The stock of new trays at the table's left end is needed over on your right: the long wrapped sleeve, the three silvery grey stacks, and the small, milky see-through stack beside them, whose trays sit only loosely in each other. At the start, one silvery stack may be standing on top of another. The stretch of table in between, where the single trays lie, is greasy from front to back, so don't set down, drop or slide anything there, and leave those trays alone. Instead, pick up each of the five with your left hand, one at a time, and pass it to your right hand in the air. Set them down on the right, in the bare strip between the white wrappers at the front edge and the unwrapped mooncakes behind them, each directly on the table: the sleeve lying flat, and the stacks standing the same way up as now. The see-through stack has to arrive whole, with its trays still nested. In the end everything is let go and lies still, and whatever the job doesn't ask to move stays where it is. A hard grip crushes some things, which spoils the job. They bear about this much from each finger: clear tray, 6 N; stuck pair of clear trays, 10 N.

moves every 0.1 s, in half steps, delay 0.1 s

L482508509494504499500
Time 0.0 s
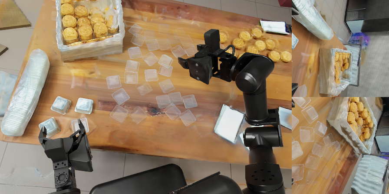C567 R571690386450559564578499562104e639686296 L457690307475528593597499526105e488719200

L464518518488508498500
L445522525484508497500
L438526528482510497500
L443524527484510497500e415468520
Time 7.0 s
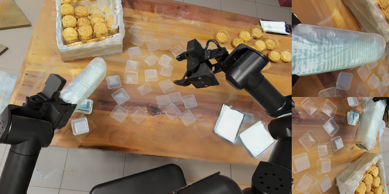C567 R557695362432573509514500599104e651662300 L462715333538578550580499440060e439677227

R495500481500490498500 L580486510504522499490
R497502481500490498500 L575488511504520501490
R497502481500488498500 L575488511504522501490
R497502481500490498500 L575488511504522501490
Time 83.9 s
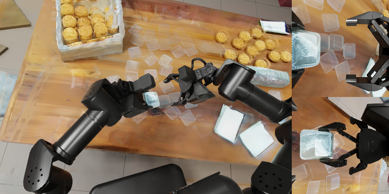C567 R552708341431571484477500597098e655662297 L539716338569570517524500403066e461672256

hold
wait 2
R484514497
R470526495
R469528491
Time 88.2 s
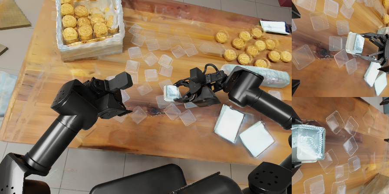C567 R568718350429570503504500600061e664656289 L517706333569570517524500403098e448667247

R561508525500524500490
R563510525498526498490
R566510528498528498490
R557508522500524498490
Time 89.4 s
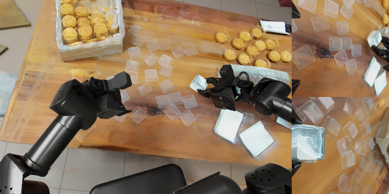C567 R605723364446570546565500576061e673637277 L517706333569570517524500403098e447667246

R558510504500536500490
R555510501500536498490
R551510499498536500490
R547508498498536500490
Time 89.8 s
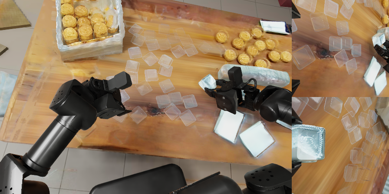C567 R616724365461570559583500555061e673632274 L517706333569570517524500403098e447667246

R547508496498536500490e499478494
R544508493500536500490e499480496
R544510493498536498490
R542510491498536500490
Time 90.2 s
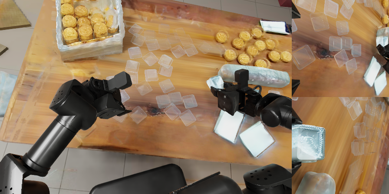C567 R625726365476571567594500534061e673630273 L517706333569570517524500403098e447667246

R543508495500536500490
R543516495500536500490
R541522495500536502490
R529536495500528502490
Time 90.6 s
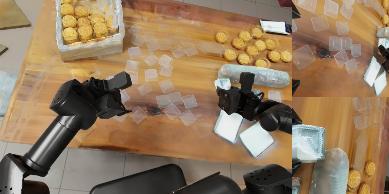C567 R635729365497570571600500505061e674632274 L517706333569570517524500403098e447667246

R519544495498518500490
R515544496498512500490
R513528498500510500490
R507524497
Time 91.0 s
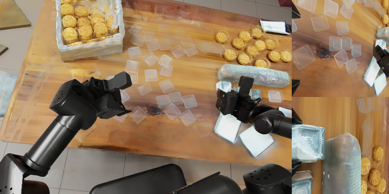C567 R638736364503571571600500496061e674637275 L517706333569570517524500403098e447667246

R500522500
R500522500
R502516500
R502516498
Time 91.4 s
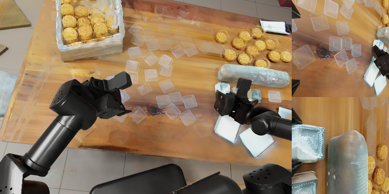C567 R638740364503571571600500496061e673640276 L517706333569570517524500403098e447667246

R502516500
R502516500
R502510500
R500504500500500500525
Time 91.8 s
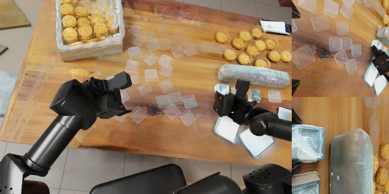C567 R638742364504571571600500495062e673642277 L517706333569570517524500403098e447667246

R500502500500500500525
R500502500500500500521
R500500500500500500507
hold
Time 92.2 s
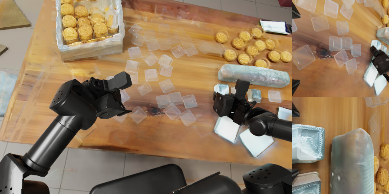C567 R638742364504571571600500495085e673641277 L517706333569570517524500403098e447667246

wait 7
R500480490
R500458478
R500434467
R499422461
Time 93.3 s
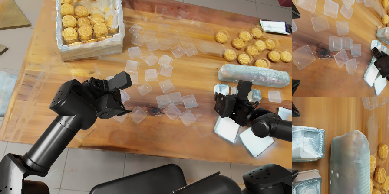C567 R638735360503571570600500495085e673634274 L517706333569570517524500403098e447667246

R497414459
R497412459
R498446475
R497480493
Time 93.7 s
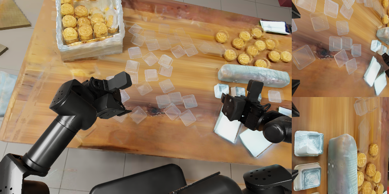C567 R637720353504571571600499495085e673621267 L517706333569570517524500403098e447667246

hold
hold
hold
hold
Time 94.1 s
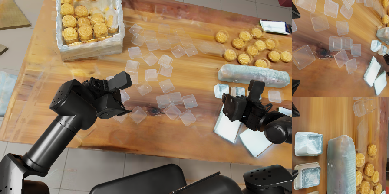C567 R637720353504571571600500495085e673619267 L517706333569570517524500403098e447667246

hold
hold
hold
hold
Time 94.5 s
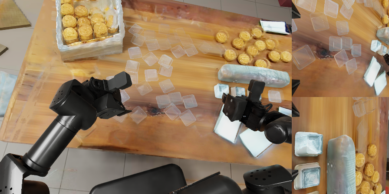C567 R637720353504571571600500495085e673619266 L517706333569570517524500403098e447667246

hold
hold
hold
hold
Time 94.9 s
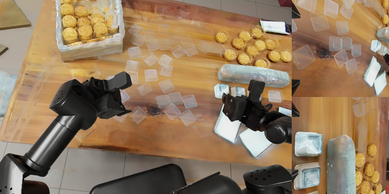C567 R637720353504571571600500495085e673619266 L517706333569570517524500403098e447667246

hold
hold
hold
hold
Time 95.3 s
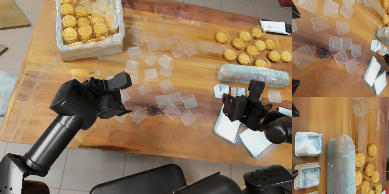C567 R637720353504571571600500495085e673619266 L517706333569570517524500403098e447667246

done
